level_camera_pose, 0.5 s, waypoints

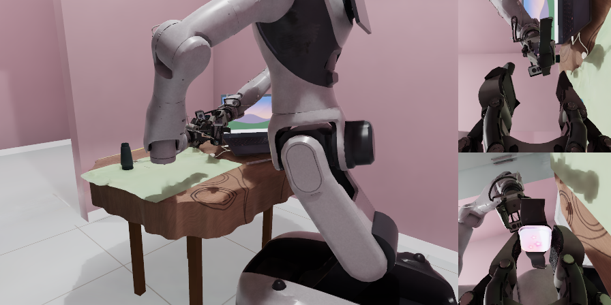R -71 261 1280, -42 24 -87, 24 96 15, 36. L -81 239 1133, 47 -1 88, 0 100 1, 49. Camera 424, 0 27 96, 100 -1 0
R482565570458524413524596515036 L480560533547499588500600501049

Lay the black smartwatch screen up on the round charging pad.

R481568575462551423534585540000 L478560531546500589500600501049
